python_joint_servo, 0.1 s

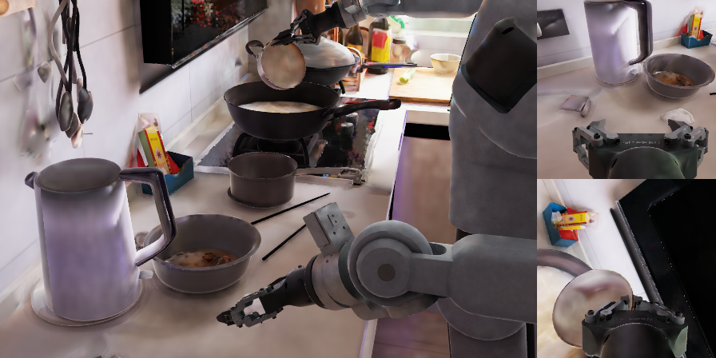R joints 27 10 -68 82 24 7 -25, 660 -480 301, 87 28 -41, 49 -32 81, 6. L joints 129 -72 -73 -136 -29 30 30, 303 335 110, 79 -22 -56, -27 -96 0, 102. Camera -86 1026 655, 41 -82 -40, -89 -45 1
right.servo_j([0.466, 0.175, -1.189, 1.437, 0.419, 0.118, -0.429])
right.gripper.move(0.006)
left.servo_j([2.252, -1.251, -1.281, -2.380, -0.499, 0.515, 0.528])
left.gripper.move(0.102)

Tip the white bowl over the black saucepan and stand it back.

right.servo_j([0.474, 0.188, -1.184, 1.413, 0.457, 0.098, -0.480])
right.gripper.move(0.000)
